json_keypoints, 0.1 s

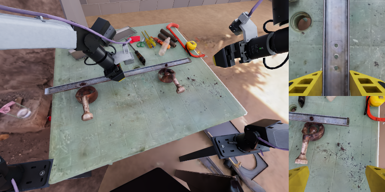R 269 -328 209, 59 21 -78, 34 -94 0, 75. L 351 48 62, 11 -47 -88, -98 -22 0, 32. Camera -35 17 481, 52 -12 -85, -14 -99 6
{"right": {"points": [198.7, -353.6, 303.1, 252.8, -283.6, 209.2, 285.0, -372.5, 209.2]}, "left": {"points": [338.3, 104.2, 167.0, 325.7, 42.0, 61.9, 376.5, 53.4, 61.9]}}

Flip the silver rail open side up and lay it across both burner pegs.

{"right": {"points": [201.0, -353.2, 295.7, 251.3, -284.3, 198.9, 283.6, -373.6, 198.8]}, "left": {"points": [339.1, 103.2, 158.7, 339.4, 44.7, 53.4, 358.9, 49.1, 52.9]}}
